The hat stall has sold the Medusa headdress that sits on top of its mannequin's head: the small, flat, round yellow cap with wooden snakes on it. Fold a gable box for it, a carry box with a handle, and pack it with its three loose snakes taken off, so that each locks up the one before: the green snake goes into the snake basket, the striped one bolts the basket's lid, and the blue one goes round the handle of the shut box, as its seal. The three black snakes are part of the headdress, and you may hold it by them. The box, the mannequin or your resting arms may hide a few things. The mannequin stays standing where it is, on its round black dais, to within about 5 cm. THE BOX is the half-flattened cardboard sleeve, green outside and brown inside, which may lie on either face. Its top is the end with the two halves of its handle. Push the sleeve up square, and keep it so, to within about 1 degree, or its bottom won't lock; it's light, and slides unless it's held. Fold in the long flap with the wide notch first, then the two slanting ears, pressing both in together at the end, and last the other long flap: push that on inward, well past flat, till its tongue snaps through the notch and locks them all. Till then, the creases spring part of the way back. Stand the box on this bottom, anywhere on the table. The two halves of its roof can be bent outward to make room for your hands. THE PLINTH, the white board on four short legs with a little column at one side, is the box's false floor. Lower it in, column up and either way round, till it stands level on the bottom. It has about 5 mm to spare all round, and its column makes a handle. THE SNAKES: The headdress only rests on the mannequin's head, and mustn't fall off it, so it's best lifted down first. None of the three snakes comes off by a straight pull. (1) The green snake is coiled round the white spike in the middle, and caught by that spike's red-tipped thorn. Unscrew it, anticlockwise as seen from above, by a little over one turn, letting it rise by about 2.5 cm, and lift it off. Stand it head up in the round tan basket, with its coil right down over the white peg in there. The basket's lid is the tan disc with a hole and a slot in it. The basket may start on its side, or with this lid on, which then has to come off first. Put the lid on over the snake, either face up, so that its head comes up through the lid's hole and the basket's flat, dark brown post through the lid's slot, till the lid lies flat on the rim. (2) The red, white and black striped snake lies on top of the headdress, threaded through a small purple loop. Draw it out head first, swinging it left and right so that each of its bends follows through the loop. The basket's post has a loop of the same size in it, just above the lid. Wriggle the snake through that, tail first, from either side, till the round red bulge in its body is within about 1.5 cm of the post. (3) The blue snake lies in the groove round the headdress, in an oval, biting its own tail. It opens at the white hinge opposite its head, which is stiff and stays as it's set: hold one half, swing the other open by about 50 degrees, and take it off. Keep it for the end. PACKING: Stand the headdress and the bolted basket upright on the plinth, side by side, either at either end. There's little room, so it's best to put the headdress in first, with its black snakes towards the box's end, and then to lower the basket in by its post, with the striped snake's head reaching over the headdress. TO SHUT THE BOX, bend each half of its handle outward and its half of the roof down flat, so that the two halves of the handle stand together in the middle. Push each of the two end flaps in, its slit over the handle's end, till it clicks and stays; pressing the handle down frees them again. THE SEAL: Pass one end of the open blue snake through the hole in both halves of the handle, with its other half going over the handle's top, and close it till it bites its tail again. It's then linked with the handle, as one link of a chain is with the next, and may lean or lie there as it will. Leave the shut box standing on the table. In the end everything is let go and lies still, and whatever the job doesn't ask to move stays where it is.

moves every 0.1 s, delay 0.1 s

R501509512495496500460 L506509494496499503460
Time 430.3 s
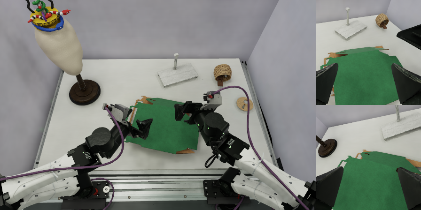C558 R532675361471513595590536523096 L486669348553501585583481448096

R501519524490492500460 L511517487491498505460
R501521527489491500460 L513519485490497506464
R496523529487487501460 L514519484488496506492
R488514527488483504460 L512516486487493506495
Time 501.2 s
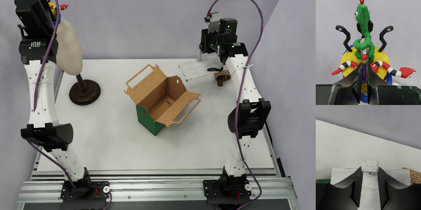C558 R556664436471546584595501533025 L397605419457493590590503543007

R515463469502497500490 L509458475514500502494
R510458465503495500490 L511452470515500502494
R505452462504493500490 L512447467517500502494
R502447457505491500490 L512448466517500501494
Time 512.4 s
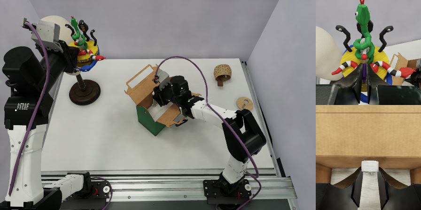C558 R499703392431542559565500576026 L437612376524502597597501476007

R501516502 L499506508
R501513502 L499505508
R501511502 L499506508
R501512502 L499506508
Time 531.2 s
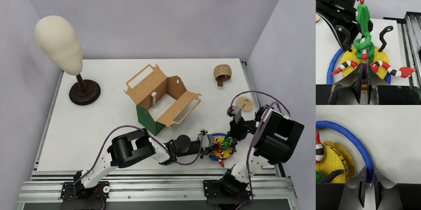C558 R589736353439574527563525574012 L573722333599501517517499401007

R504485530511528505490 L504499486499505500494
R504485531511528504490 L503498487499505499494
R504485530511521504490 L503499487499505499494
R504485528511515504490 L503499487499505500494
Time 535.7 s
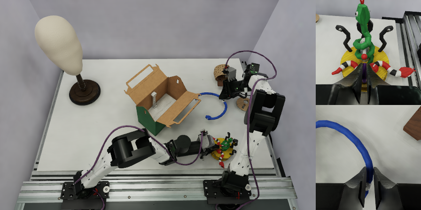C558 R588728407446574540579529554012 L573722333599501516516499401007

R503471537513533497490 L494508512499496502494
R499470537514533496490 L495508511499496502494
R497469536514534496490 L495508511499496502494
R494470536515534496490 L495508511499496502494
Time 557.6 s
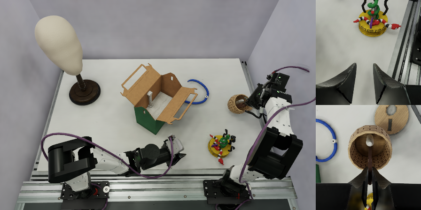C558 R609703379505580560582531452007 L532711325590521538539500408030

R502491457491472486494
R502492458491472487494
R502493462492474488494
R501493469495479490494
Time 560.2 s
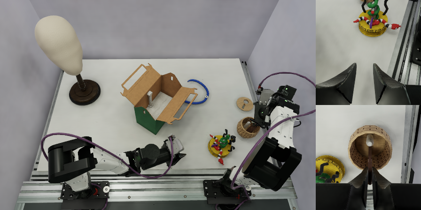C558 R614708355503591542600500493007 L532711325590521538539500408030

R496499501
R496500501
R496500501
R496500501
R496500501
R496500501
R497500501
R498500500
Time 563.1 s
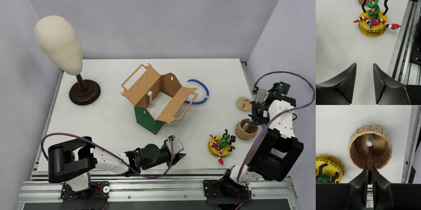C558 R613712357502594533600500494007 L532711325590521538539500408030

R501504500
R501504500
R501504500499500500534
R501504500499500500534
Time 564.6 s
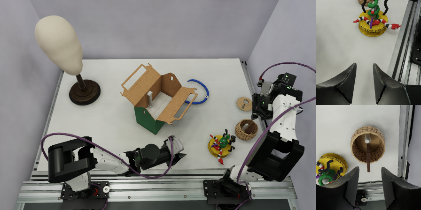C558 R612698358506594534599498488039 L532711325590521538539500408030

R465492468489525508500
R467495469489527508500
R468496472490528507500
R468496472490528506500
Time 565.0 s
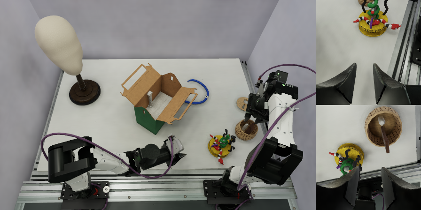C558 R602695352505597525595503469039 L532711325590521538539500408030

R468497472490528506500
R469498471489528506500
R469499470489528506500
R469500470488528506500
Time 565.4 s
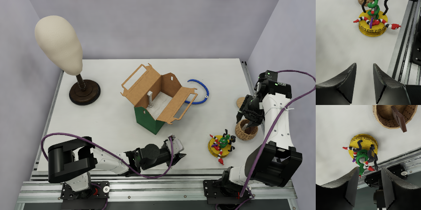C558 R593694348505598517585505447039 L532711325590521538539500408030

R469502469488528506500
R472504470488526506500
R478504472489522505500
R484507477491517504500
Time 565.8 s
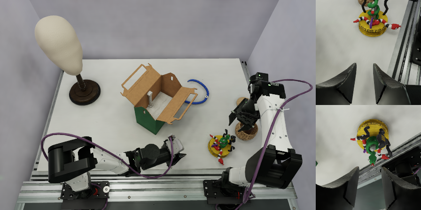C558 R584694343502600509570505429039 L532711325590521538539500408030

R488510480493513503500
R489512482493509503500
R491511484494507502500
R492509488496506502500
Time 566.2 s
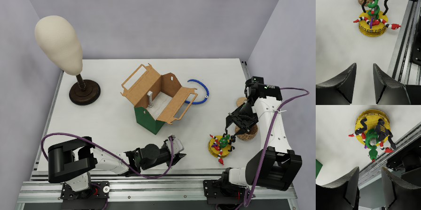C558 R581697340501600504561502421039 L532711325590521538539500408030

R492509489497505502500
R493509489497505502500
R493508490497504502500
R494505491498521502500
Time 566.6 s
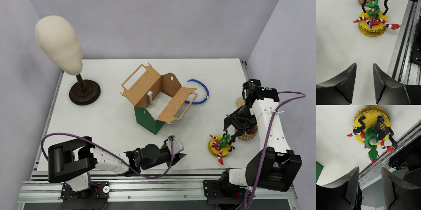C558 R579699339501600502558501418039 L532711325590521538539500408030

R495503492498537503500
R496502492499552503500
R497501492498560503500
R499502491497564503500
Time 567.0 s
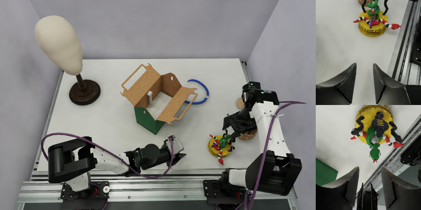C558 R577700339501600503531503405039 L532711325590521538539500408030

R499502492497566503500
R500503490496567504500
R500503490496568504500
R500503488495551504500
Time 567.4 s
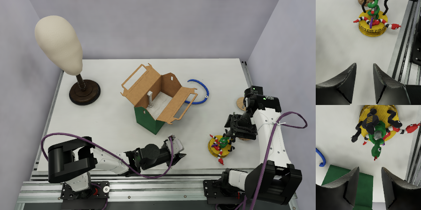C558 R577699340502600506473506404039 L532711325590521538539500408030

R499504487494533503500
R499505487493518503500
R498506486493509503500
R497506485493505502500
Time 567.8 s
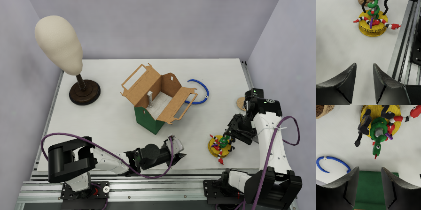C558 R578699341502600506443506418039 L532711325590521538539500408030

R497506485493502502500
R497506484493501502500
R496506484493501502500
R496506484493500502500
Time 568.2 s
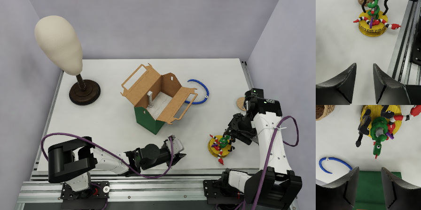C558 R578699342502600506440506420039 L532711325590521538539500408030

R496506484493500502500
R496506484493500502500
R496506484493500502500
R496506484493500502500
R496506484493500502500
R496506484493500502500
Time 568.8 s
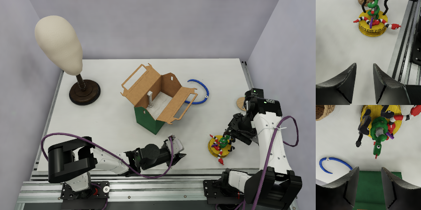C558 R578699342502600506440506420039 L532711325590521538539500408030

R497505486494500502500
R498503490496500502500
R499501494
R499501497
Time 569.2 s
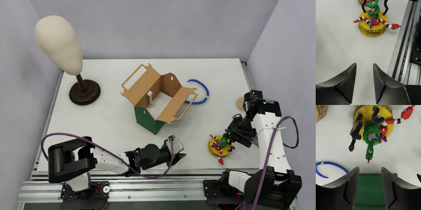C558 R577700338500600501440501420039 L532711325590521538539500408030

R500500498
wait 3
R501508499
R502516499500501500500
R502522500
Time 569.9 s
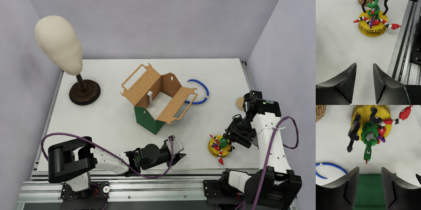C558 R577701337500600499440499420039 L532711325590521538539500408030

R503520505
R504516509503501499500
R504509510504502499500
R504504509504501499500
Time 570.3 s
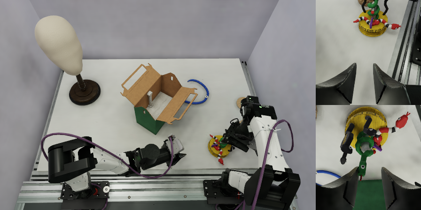C558 R576708336499600497440497420039 L532711325590521538539500408030

R504501508503501499500
R503500507503501499461
R503500506502501499461
R503500506502501499473
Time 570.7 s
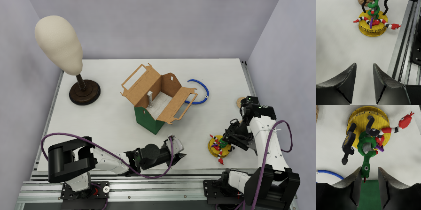C558 R577708337499600498440498420020 L532711325590521538539500408030

R503500504502501500489
R503500504502501500489
R503501504502501500489
R503500504502486499490
R503499504502472499490
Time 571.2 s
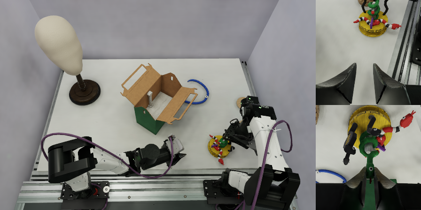C558 R577708337499600499440499420012 L532711325590521538539500408030

R503499504502458499490
R503498505501450499490
R503497505501446499490
R503497505502443499490
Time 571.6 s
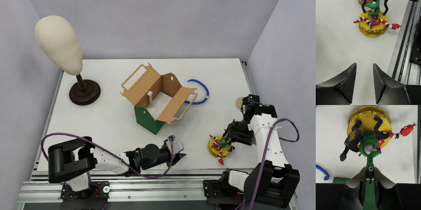C558 R577708336499600498469498405012 L532711325590521538539500408030

R502496505502443500490
R502496505503442500490
R502495505502442500490
R502495505503441500490
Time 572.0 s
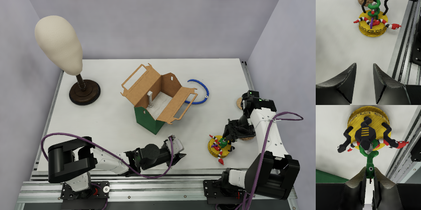C558 R577708336499600498518498402012 L532711325590521538539500408030

R502494507503441500490
R503494508504442500490
R504493509504442500491
R504493510505442500491
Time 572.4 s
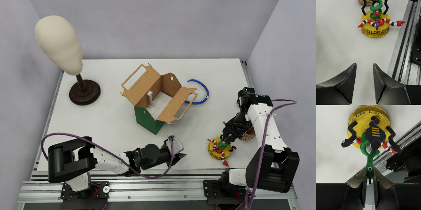C558 R577708335498600496565498424010 L532711325590521538539500408030

R504493511505442500491
R504493511505442500491
R504493512505442500491
R504494512505442500491
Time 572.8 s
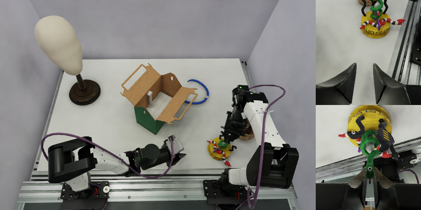C558 R578708334498600496594500466010 L532711325590521538539500408030

R504494512505443500491
R504494512504443500491
R503493513504443500491
R503493512504442500491
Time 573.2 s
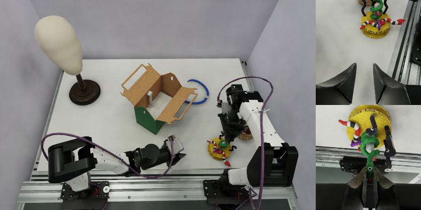C558 R578707335498600496598502517010 L532711325590521538539500408030

R503493512504442500491
R503493511505442500491
R503493511505442500491
R503494510505443500491
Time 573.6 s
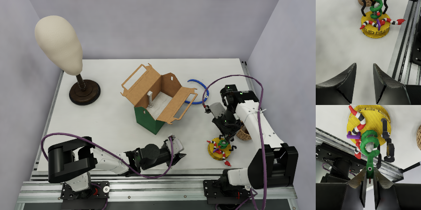C558 R578707336499600495577504564010 L532711325590521538539500408030

R502495509504443500491
R502497508503442500491
R502498508502442500491
R502498508502442500491
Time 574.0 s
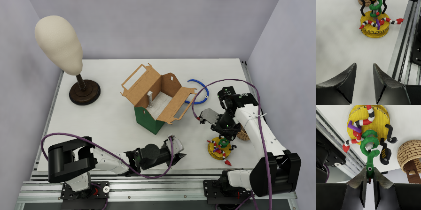C558 R579705336499600497536503593010 L532711325590521538539500408030

R501498507502442499491
R500497507502441499491
R500497506502441499491
R500497506502441499491
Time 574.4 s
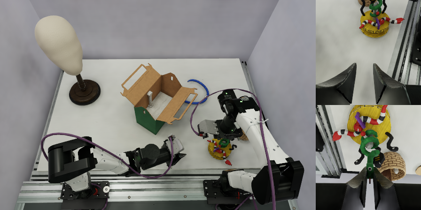C558 R579705337499600498486502599010 L532711325590521538539500408030

R500498506501456499531
R500499506501471499531
R500500506501484499528
R501500504500492499500
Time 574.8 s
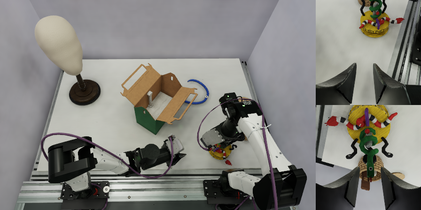C558 R578704338499600499448501586039 L532711325590521538539500408030

R502500503500495499500
R502500503500497499500
R502500502
R502500502500521499500
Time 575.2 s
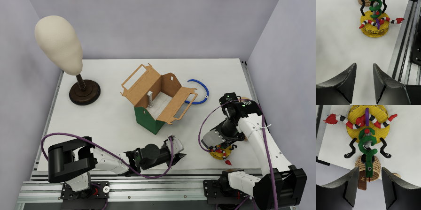C558 R578704338499600499445501583040 L532711325590521538539500408030

R503500502500543499500
R502500503500564500500
R501498505502575499500
R500494509505580499500
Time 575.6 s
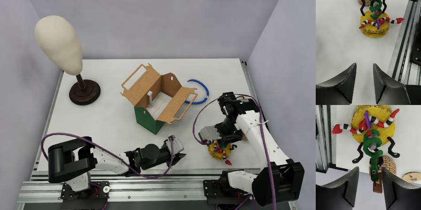C558 R579706336500600494477506597040 L532711325590521538539500408030

R499493510506583498500
R499493510506585499500
R500494511506586498500
R499495511506586498500
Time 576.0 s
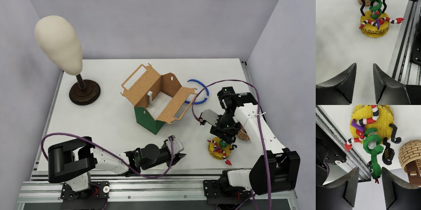C558 R579706335499600494549506587040 L532711325590521538539500408030

R498495512506586498500
R498495513506585498500
R498495514506585498500
R498495515506585498500
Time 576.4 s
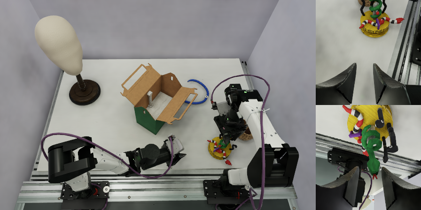C558 R579705334499600494597503526040 L532711325590521538539500408030

R498496515505585498500
R499496516505585498500
R499496515505585498500
R500496514505562498500
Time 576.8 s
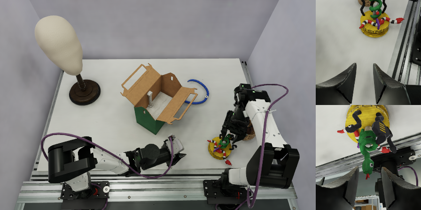C558 R578705334498600495587499450040 L532711325590521538539500408030

R500496511505540499500
R500499509504520499500
R501500507503511499500
R502500506503506499500
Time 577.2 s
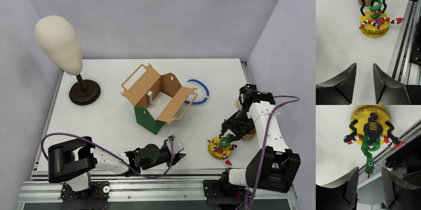C558 R578704336499600498560499420040 L532711325590521538539500408030

R502500506503504499500
R503500505503503499500
R503500505503502499500
R503500505503502499500
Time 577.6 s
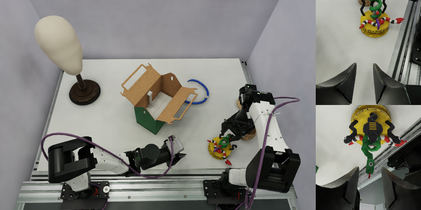C558 R577704336499600498558499419040 L532711325590521538539500408030

R503500505503502499500
R503500505503502499500
R503500505503502499500
R503500505503502499500
R503499505503501499500
R502499504
R502500503
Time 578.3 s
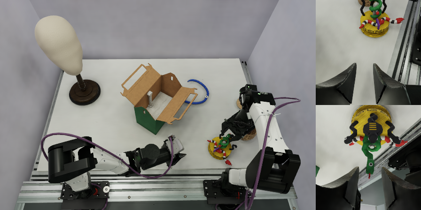C558 R578704336499600499557500418040 L532711325590521538539500408030

R502500503
R502500502
R501500502
R501500502
R501500502
R502500502
R502500502
R501500502
R501500501
R502501501497507501500
R502502501494513502500
R502504501492518503500
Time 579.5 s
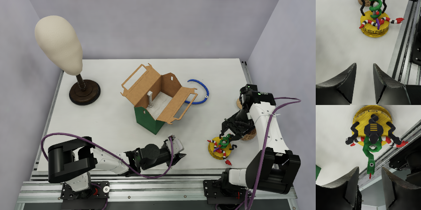C558 R578704337499600499555500416040 L532711325590521538539500408030

R501504501490521504500
R499501500492515504460
R498498500495510503460
R498496501497505502473
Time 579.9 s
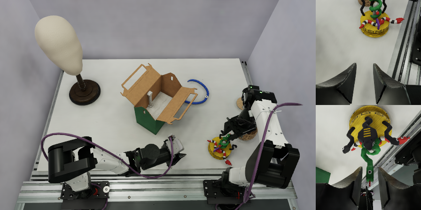C558 R579706337496600492540495409019 L532711325590521538539500408030

R498495501498502502491
R498495501499501501491
R499496501499501501491
R498492499504501499491
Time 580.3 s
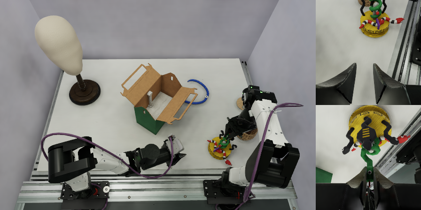C558 R579707337496600492538494408010 L532711325590521538539500408030

R498488496510500496491
R497488496510483497491
R498491497507466498491
R499497500502451498491
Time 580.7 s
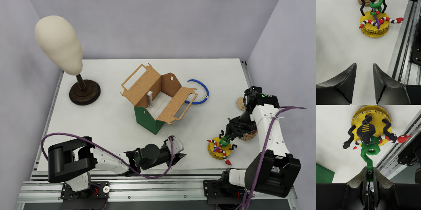C558 R578703336498600500540501409010 L532711325590521538539500408030

R500500501498442498491
R502497503500437498491
R503494505502435499491
R503493506502434499491
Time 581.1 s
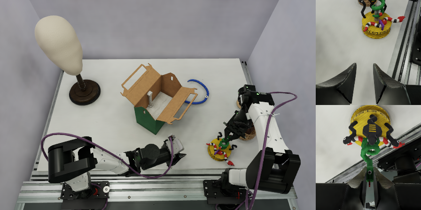C558 R578704334498600498578500438010 L532711325590521538539500408030

R503494506502434499491
R503494506501434499491
R503494506501434499491
R504493507501434499491
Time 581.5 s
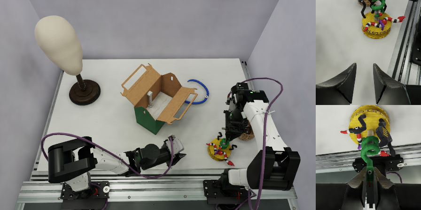C558 R578704335498600499600502491010 L532711325590521538539500408030

R504493506501434499491
R503493506501434499491
R503493505501434499491
R503493505501434499491
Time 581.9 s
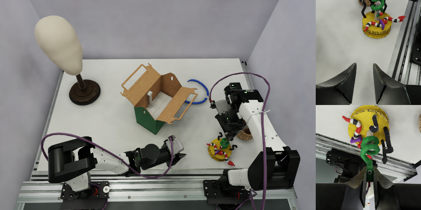C558 R578704335498600498588503547010 L532711325590521538539500408030

R503493504502434499491
R503494504501434498491
R502496503500433498491
R502487502500450498491
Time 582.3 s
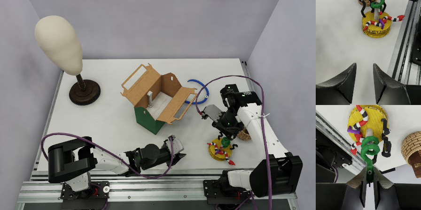C558 R579702336498600499548502588010 L532711325590521538539500408030

R501478502499466498491
R501469501502481498491
R499461500505488499491
R499460496508492499491
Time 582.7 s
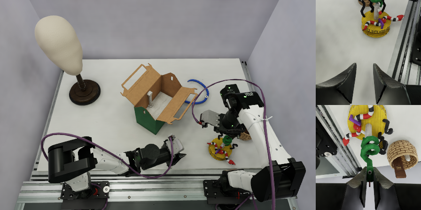C558 R579697337499600500520500598010 L532711325590521538539500408030

R499460491511494499491
R501461497514499499491
R503462504515503499491
R508472515511512500491
